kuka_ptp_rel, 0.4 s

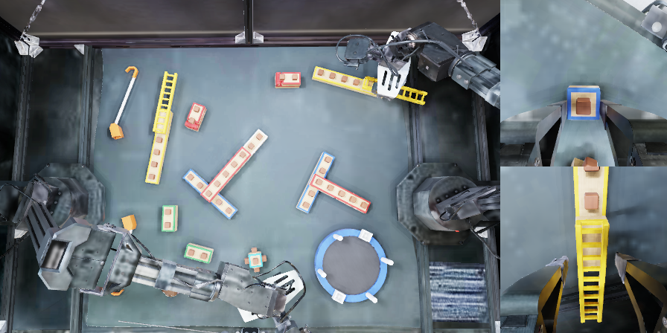R joints -65 5 27 1 58 -48, 300 -321 57, -1 -1 -100, 96 -28 0, 44. L joints -18 41 -22 -10 59 44, -212 -54 16, -20 -13 -97, -50 86 -1, 30. Camera 0 -7 853, 11 1 -99, 0 -100 -1

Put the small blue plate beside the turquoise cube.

R: GRIP(45.3)
L: PTP_REL {A1 0.00, A2 0.26, A3 -0.03, A4 -0.01, A5 -0.22, A6 0.05}
L: GRIP(0.0)
